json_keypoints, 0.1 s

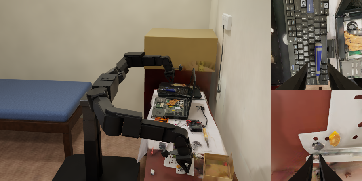R 602 -522 16, 21 -3 -98, 16 99 0, 12. L 523 441 130, 28 -1 -96, -15 -99 -4, 37. Base. Camera 501 -1645 807, -12 93 -34, 99 12 0
{"right": {"points": [576.1, -517.9, 133.0, 599.3, -537.7, 15.9, 604.4, -506.4, 15.9]}, "left": {"points": [489.2, 442.2, 245.5, 518.8, 412.7, 129.4, 527.6, 469.4, 131.4]}, "base": [0.0, 0.0, 0.000]}

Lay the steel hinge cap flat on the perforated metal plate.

{"right": {"points": [577.0, -516.7, 133.2, 601.2, -530.6, 16.1, 604.3, -510.9, 16.1]}, "left": {"points": [489.3, 442.2, 245.4, 518.8, 412.6, 129.3, 527.6, 469.6, 131.4]}}
